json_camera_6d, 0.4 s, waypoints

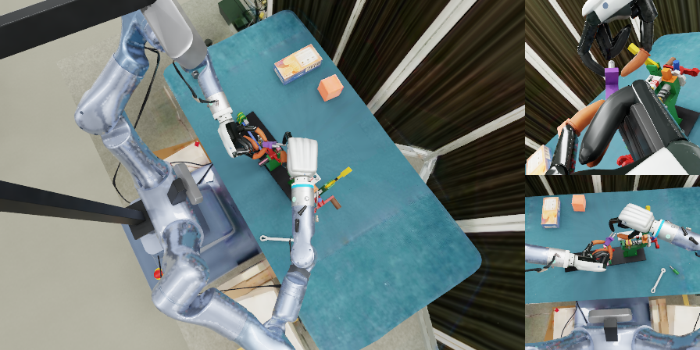R 62 -80 770, -69 -28 66, 13 -96 -26, 18, tips -34 96 111, -58 113 138, -43 77 79, -57 76 66, -73 78 56. L 11 -92 780, 96 3 28, -10 96 25, 14, tips 11 97 114, 35 117 140, 30 83 80, 44 81 69, 59 84 56. Camera 1051, 0 -24 -97
{"right": {"position": [0.062, -0.080, 0.770], "rotation": [-0.708, 0.091, -0.701, 0.134, -0.956, -0.259], "gripper": 0.018, "thumb": [-0.034, 0.096, 0.111], "index": [-0.058, 0.113, 0.138], "middle": [-0.043, 0.077, 0.079], "ring": [-0.057, 0.076, 0.066], "little": [-0.073, 0.078, 0.056]}, "left": {"position": [0.011, -0.092, 0.780], "rotation": [0.258, 0.267, -0.929, -0.102, 0.963, 0.249], "gripper": 0.014, "thumb": [0.011, 0.097, 0.114], "index": [0.035, 0.117, 0.140], "middle": [0.030, 0.083, 0.080], "ring": [0.044, 0.081, 0.069], "little": [0.059, 0.084, 0.056]}}

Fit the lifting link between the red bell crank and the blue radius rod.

{"right": {"position": [0.103, 0.013, 0.713], "rotation": [-0.753, -0.055, -0.655, 0.312, -0.907, -0.282], "gripper": 0.023, "thumb": [-0.034, 0.096, 0.110], "index": [-0.058, 0.112, 0.138], "middle": [-0.043, 0.077, 0.079], "ring": [-0.057, 0.076, 0.066], "little": [-0.073, 0.078, 0.056]}, "left": {"position": [-0.056, -0.142, 0.852], "rotation": [0.423, 0.061, -0.904, 0.168, 0.975, 0.145], "gripper": 0.000, "thumb": [0.011, 0.097, 0.114], "index": [0.035, 0.117, 0.140], "middle": [0.030, 0.083, 0.080], "ring": [0.044, 0.081, 0.069], "little": [0.059, 0.084, 0.056]}}
